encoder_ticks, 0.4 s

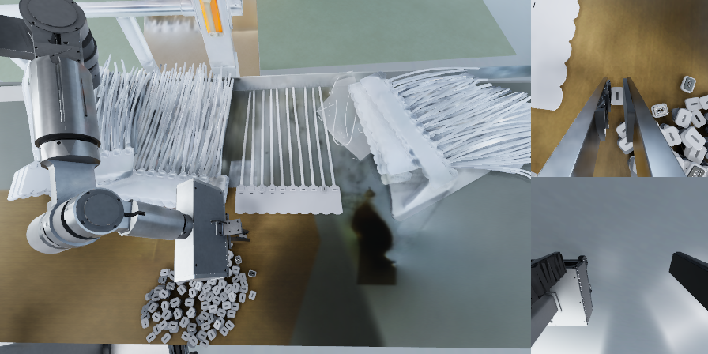R joints 121 -61 -71 -103 10 140 -7, 416 -525 110, 1 0 -100, 0 -100 0, 96. L joints 26 75 13 -85 -35 75 -90, 535 110 28, 49 -10 -87, -21 -98 0, 11. Camera 555 -1 556, 13 40 -91, 94 -33 -1
3427,1357,1243,875,2160,3644,1964,96,2341,2900,2192,1082,1646,2902,1027,11

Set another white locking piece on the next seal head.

3427,1357,1243,875,2160,3644,1964,96,2334,2931,2126,1283,1596,2811,1199,0
